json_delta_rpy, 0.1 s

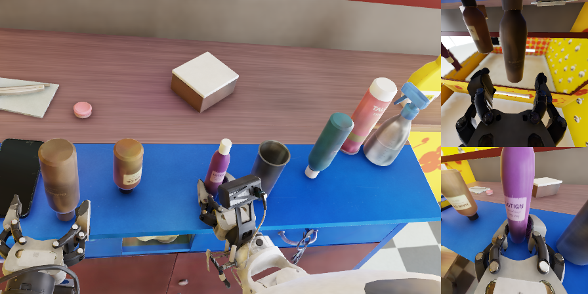R 456 14 917, 94 35 0, 35 -94 -1, 33. L 362 277 1002, 99 -15 2, 15 99 1, 87. Camera -1 198 1588, 61 -25 -75, -15 -97 19

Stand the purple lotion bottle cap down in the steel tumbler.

{"right": {"position": {"x": -6.0, "y": -0.4, "z": 13.7}, "rotation": {"roll": 6.5, "pitch": 2.4, "yaw": 1.9}, "grip": 0.13}}
